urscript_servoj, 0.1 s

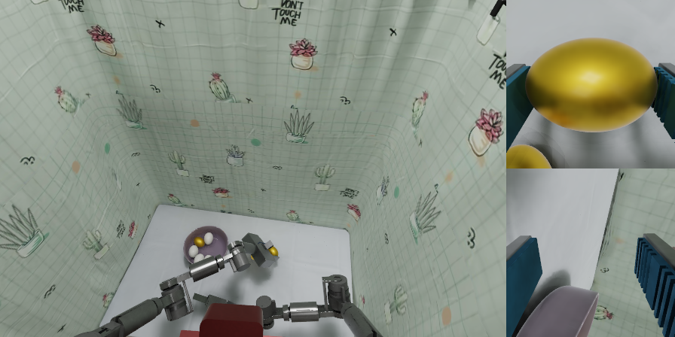R joints -42 99 -9 -78 -12 24 -37, 293 184 79, 31 89 -34, -13 40 91, 50. L joints -134 -115 154 -46 -26 50 -7, 518 -102 63, 34 -51 -79, -83 -56 1, 61. Camera -63 -39 1223, 69 3 -72, 6 -100 1
servoj([-0.7286, 1.7212, -0.1606, -1.3584, -0.2028, 0.4267, -0.6518]) # right
rq_move(81) # right
servoj([-2.3460, -2.0018, 2.6882, -0.8042, -0.4457, 0.8702, -0.1297]) # left
rq_move(45) # left

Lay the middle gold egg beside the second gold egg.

rq_move(82) # right
servoj([-2.3320, -2.0109, 2.6885, -0.7649, -0.4405, 0.8300, -0.1144]) # left
rq_move(60) # left
